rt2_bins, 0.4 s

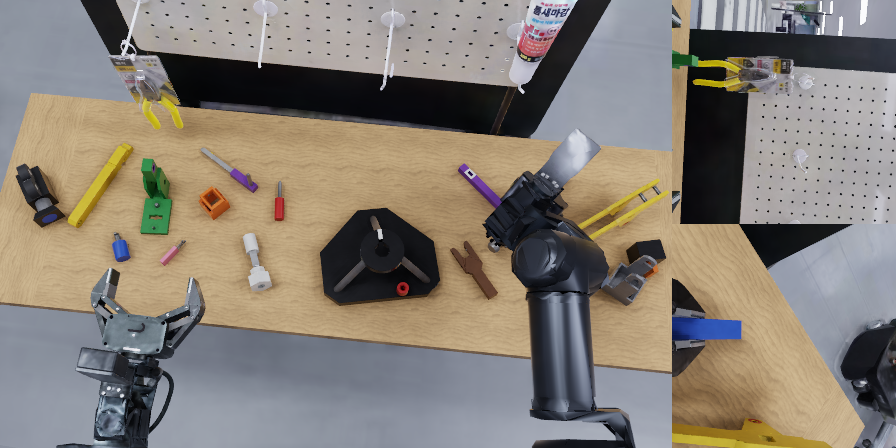R 611 -297 157, 51 -40 -76, -63 -77 -2, 16. L 389 266 283, 100 -2 7, -3 -100 6, 107. Camera 136 -7 1164, 36 4 -93, 11 -99 0

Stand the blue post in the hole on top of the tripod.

0 129 128 152 128 128 128 255 128 128 128 128 128 128 0
